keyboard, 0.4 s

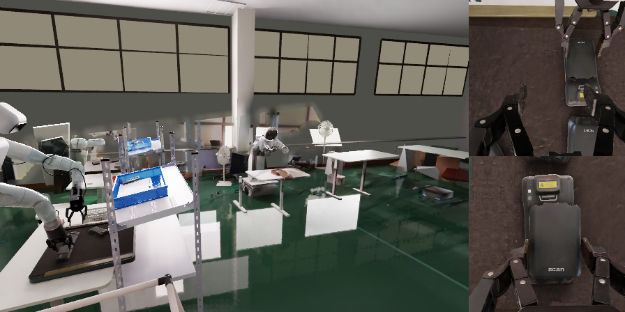R -1031 857 1289, -16 90 40, 92 -1 40, 59. L -1018 756 1411, 29 72 -63, -91 1 -42, 64. Camera 938, 0 21 98, 100 0 0

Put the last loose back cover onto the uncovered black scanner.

R> a4 f1 s1 x11
